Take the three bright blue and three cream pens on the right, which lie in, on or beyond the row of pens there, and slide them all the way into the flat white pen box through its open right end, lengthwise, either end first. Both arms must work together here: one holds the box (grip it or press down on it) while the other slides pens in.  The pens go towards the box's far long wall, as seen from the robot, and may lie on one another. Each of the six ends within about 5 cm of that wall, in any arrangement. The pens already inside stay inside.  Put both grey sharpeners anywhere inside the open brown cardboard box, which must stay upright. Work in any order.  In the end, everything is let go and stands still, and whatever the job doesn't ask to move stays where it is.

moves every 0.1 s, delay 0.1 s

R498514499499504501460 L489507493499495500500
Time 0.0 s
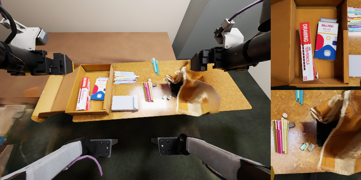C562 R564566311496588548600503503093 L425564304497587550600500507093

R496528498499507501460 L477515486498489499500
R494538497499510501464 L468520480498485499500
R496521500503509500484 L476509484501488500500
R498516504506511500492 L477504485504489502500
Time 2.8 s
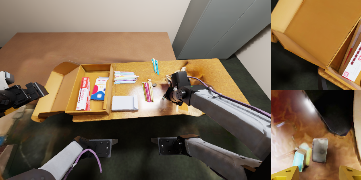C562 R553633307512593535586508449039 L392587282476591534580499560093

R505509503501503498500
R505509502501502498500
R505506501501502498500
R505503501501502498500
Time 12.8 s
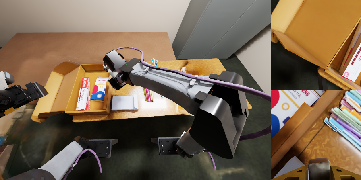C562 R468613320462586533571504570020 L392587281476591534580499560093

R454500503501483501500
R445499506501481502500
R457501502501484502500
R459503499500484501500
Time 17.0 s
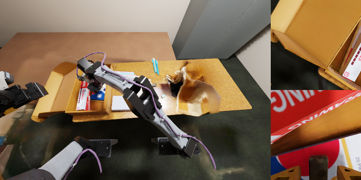C562 R431634322459591512532502595034 L392587282476591534580499560093

R501497500
R502498500
R503480499501500503500
R503462499502500508500
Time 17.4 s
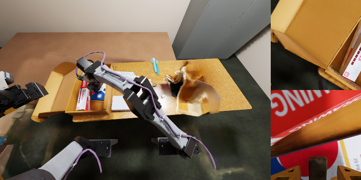C562 R431633322459590512532502595035 L392587282476591534580499560093

R509441498505501515500
R513418498508502522500
R505418503509502523500
R509428512509499521500
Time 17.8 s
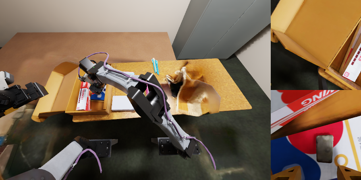C562 R436631319459591511532503595035 L392587282476591534580499560093

R519454513505496515500
R535478507501493507500
R527484504500493505500
R527479502502492506500
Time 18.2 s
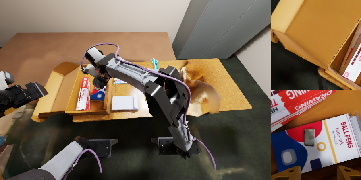C562 R444618323449585515531502595035 L392587282476591534580499560093

R529475498503490507500
R537475497502489507500
R527473500503491508500
R529475502503491507500
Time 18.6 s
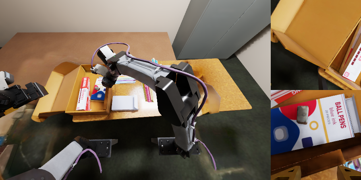C562 R453618324450586511526503597035 L392586282476591534580499560093

R532479497502489506500
R539483495501488505500
R532482494501491504500
R534482494501491504500
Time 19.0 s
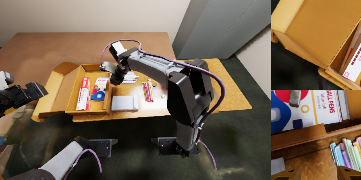C562 R466617328448585509519502598035 L392586282476591534580499560093

R535483491500489504500
R541485489499488503500
R534486490499491503500
R535487490499491503500
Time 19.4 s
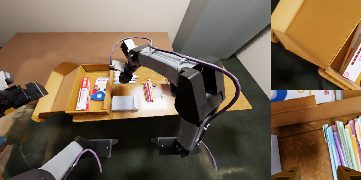C562 R477616331448585506513501599035 L392586282476591534580499560093

R535487487499489503500
R541487487499488503500
R533486488499491504500
R534489487498491503500
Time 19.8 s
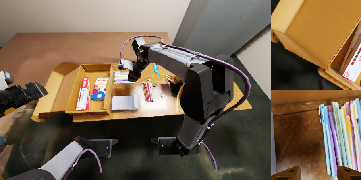C562 R489616333449586503506500600035 L392586282476591534580499560093

R534492485498490503500
R539494485498489502500
R531493486498491503500
R531497486499492500500
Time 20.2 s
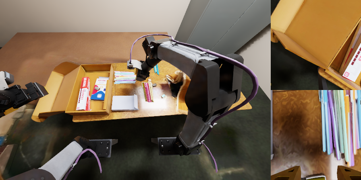C562 R500617334450587500500500600035 L392586282476591534580499560093

R531501486499491498500
R537506487500491496500
R532505487499493496500
R535511488499494494500
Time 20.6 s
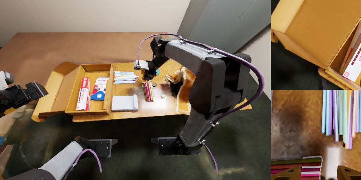C562 R510618335453588499493497600035 L392586282476591534580499560093

R536515488499493493500
R542520488498493491500
R535517488497495493500
R534520487497494492500
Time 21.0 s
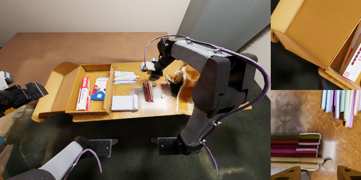C562 R521621337459591501487493599035 L392586282476591534580499560093

R530523485496494492500
R530524485496494492500
R530522487496495493500
R526519489497496495500
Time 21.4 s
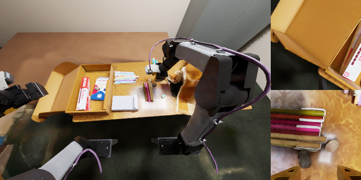C562 R530625337466594500481493598035 L392586282476591534580499560093

R516514489497497497500
R509516488496498498500
R504517489496499499500
R502519489496500500500
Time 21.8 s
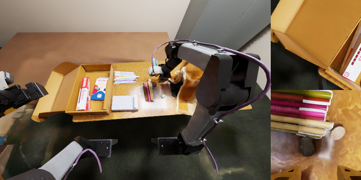C562 R534627337469595500478493597035 L392586282476591534580499560093

R502518489497500500500
R502517490
R502516491
R501515491
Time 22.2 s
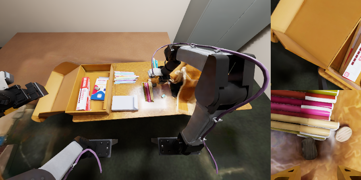C562 R535631337470595499478494597035 L392586282476591534580499560093

R502513491497500500500
R501510490497500500500
R501508490497500500500
R501507490497501500500
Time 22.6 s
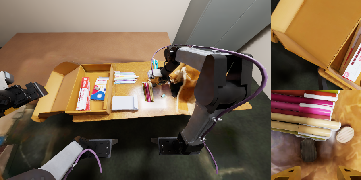C562 R535633337470595499477494597035 L392586282476591534580499560093

R501507490497501500500
R501507489496501501500
R501505491497501501500
R501502495
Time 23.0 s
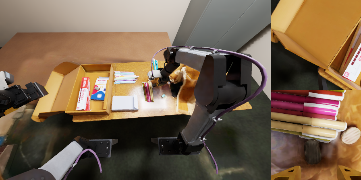C562 R535634335470595497477496597035 L392586282476591534580499560093

R500500497
hold
R500497501
R500497501
